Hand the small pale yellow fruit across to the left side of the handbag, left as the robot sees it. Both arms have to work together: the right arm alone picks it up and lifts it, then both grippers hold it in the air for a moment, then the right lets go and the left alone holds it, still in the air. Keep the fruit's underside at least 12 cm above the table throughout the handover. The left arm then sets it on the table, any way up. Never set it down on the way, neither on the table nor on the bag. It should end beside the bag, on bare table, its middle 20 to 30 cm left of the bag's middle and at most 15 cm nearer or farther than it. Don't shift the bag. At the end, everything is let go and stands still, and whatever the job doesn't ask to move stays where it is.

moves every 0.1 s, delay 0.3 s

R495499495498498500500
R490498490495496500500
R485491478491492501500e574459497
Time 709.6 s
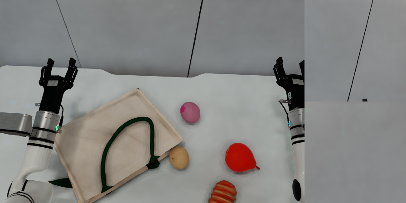C559 R595640366506488599598517496064e584608254 L440635364513477596595474481063e440611255

R494489482493494501500
R487491475490491501500
R474498467486488500500
R468501461483485500500
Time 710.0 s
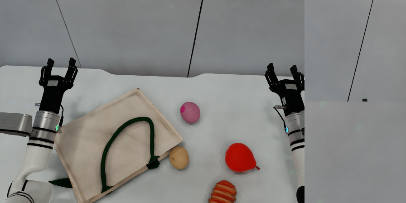C559 R587640361498496600599517503063e601599255 L440635364513477596595474481063e440611255

R468506461483485500500
R468508463483485499500
R466514464483485499500
R467517465484485500500
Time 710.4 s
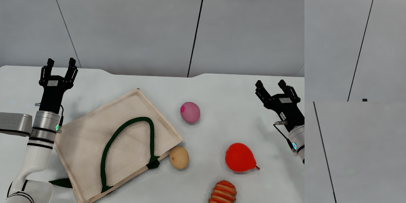C559 R575641347479517596597519518063e616584253 L440635364513477596595474481063e440611255

R466522465483484500500
R465524466483483499500
R466527467484483499500
R467530467484484500500
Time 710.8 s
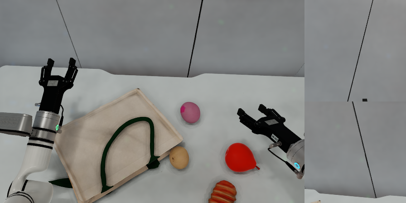C559 R561648331459540582591525533063e621571254 L440635364513477596595474481063e440611255

R469533469484484499500
R468533470484483499500
R473528476488485499500
R477523481491487499500
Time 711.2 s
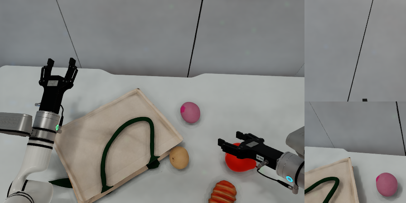C559 R548660316443558559582535545063e619566259 L440635364513477596595474481063e440611255

R484516488494491500500
R488509493498494500500
R493503497
R497501498
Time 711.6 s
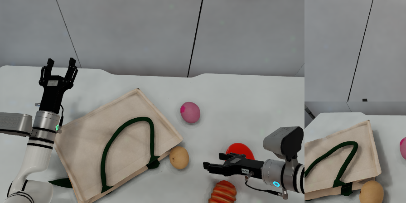C559 R539672306436567537574543551063e612567266 L440635364513477596595474481063e440611255

hold
hold
hold
R496502502501500499500
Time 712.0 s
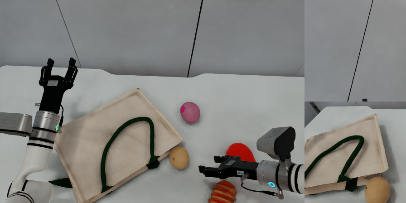C559 R537673305435568534573544553063e609568268 L440635364513477596595474481063e440611255

R492504505503501497500
R486507511506504496500
R489509505504504497500
R485514504504506497500
R477514514510506493500
R469514517510508494500
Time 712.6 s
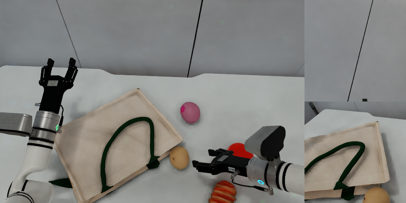C559 R533674309438567540575535557063e609572266 L440635364513477596595474481063e440611255

R470511514509506495500
R475508511508504496500
R483506506505503498500
R488504504503502499500
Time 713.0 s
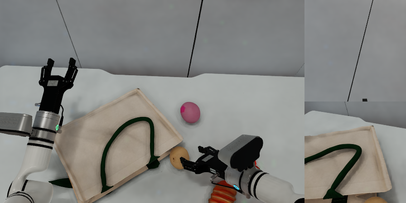C559 R526680315448566555582519554063e599581270 L440635364513477596595474481063e440611255

R495503502
R498501500
hold
hold
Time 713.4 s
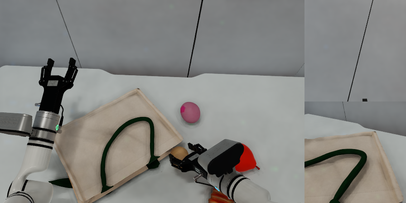C559 R520682317453563561584512553063e591586271 L440635364513477596595474481063e440611255

R501503499
R501506499499500499500
R501506498
R500506498
R500507498498500500500
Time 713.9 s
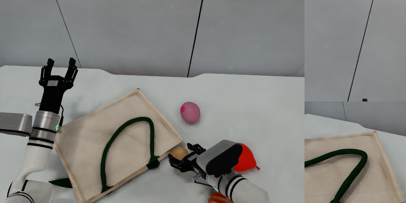C559 R520682317453563561584512553063e590587271 L440635364513477596595474481063e440611255

R500507497
R500506498
R500507498
R499506497499500499500
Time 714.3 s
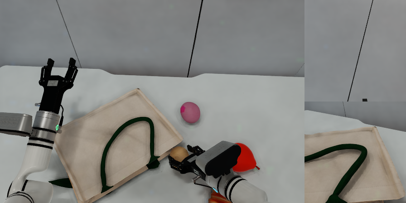C559 R520685317453565560584512552063e589588271 L440635364513477596595474481063e440611255

R499506497
R499507498
R500506499
R500506497498499500500
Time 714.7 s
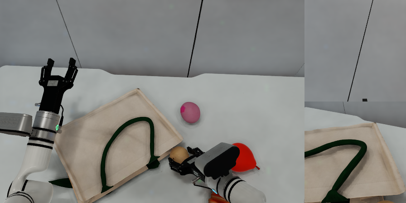C559 R520687316454566560584512552063e589589270 L440635364513477596595474481063e440611255

R500506498
R500504499499500499460
R500502499500500499460
R499501498500500500460
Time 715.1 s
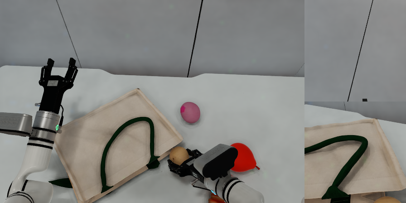C559 R519689316454566559584513552063e588590270 L440635364513477596595474481063e440611255

R500501499500500500460
R500501499500500500460
R500501499500500500460
hold
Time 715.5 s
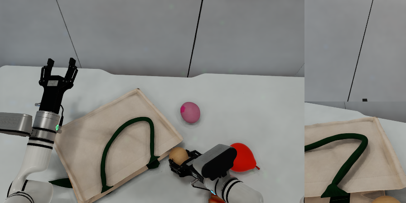C559 R519690316454567559584512553055e587591270 L440635364513477596595474481063e440611255

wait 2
R501498498 L502502504498501499500
R502496496 L504504508496502499500
R503489493 L514507516491506497500
R505483493 L521509522487508496500
R505475492500497503490 L535505515482510496500e527523463
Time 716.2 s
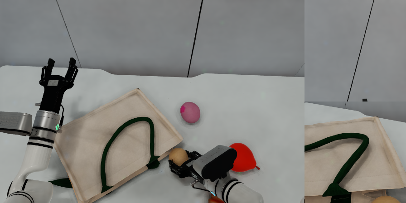C559 R519690315454567558584512553055e588590270 L440636365513478597594472481063e441612255

R506469492500493505490 L547505503479511495500
R507465495501490506490 L547501487478511495500
R507464496501489507490 L539495477479510496500
R507464499501488507490 L532492468478511496500e446496477
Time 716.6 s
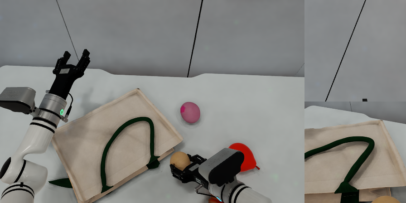C559 R520683310450566555582516556055e593585271 L452637373526497596588459475063e445615249

R507464500501488507490 L533488463477512496500e440488489
R507464503502488506490 L533485457475514496500e446483499
R507466504502487506490 L536485453474515495500e458481509
R503464506503486506490 L534486451474516496500e468480517
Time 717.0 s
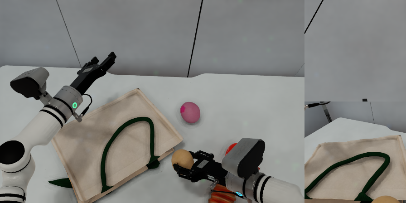C559 R520668306433560545569527567055e605575269 L469635366542518589577442475063e438617240

R499461507505486506490 L529486457478515497500
R496459509504486508490 L528484462480513495500
R497460509503486508490 L529483461480514494500
R496460509503486508490 L528483460480514494500
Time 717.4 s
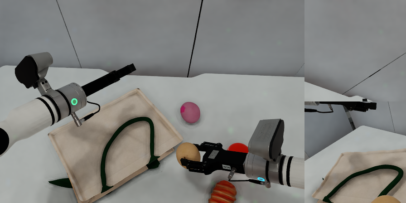C559 R522655306421553532554534577055e607564269 L484629349561540568565426485063e424611242

R495461508502487509490 L528483460480513494500
R494463508501486508490 L528484459479513493500
R494465507501486508490 L528485459479513493500
R494469506502488507490 L523489465483511494500
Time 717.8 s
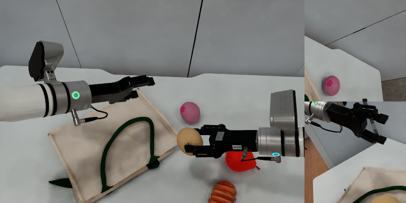C559 R521640310411542518535539585055e602559273 L497623332577549541555416498063e419604252

R495477503501490506490 L520493470486510495500
R496484502500493504490 L513498480490506497500
R497491500500496503490 L510498487494504498500
R498496499 L505499494497502499500
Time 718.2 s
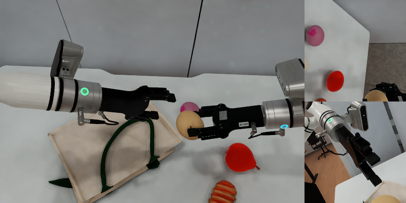C559 R520627313406533503517542589055e597562276 L507619317586548514547413513063e421599259

R499498499 L502500497
R499498499
R499498500
R499498500
